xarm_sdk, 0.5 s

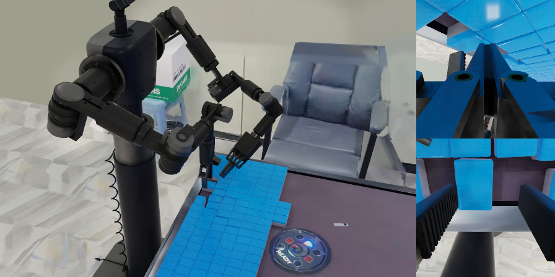R 349 -53 52, 0 0 -100, 3 -100 0, 54. L 402 -5 66, -45 -65 -61, 82 -57 0, 0. Camera 872 -1473 1293, -28 78 -56, 94 34 0
right.set_servo_cartesian([348.9, -53.1, 51.8, 180.0, 0.2, 1.7])
right.set_gripper_position(610)
left.set_servo_cartesian([401.9, -4.6, 66.3, 179.7, 52.1, 55.3])
left.set_gripper_position(0)

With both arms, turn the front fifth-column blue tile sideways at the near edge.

right.set_servo_cartesian([345.7, -37.8, 41.0, 179.5, 0.2, 1.2])
right.set_gripper_position(626)
left.set_servo_cartesian([403.2, -7.0, 61.0, 179.5, 52.1, 55.1])
